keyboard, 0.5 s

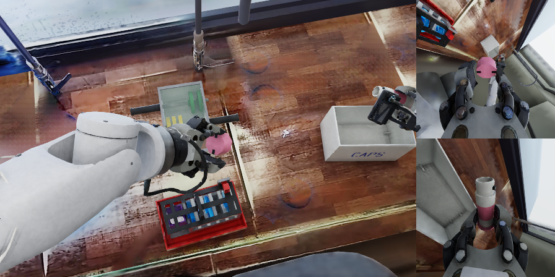R 445 745 408, -14 65 75, 34 -68 65, 33. L 15 616 244, 60 72 34, 17 -53 83, 41. Camera 898, 0 92 38, 100 0 0

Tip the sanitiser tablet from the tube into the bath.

R> d10 f1 w4 i1 e1 l1 x33 L> x41
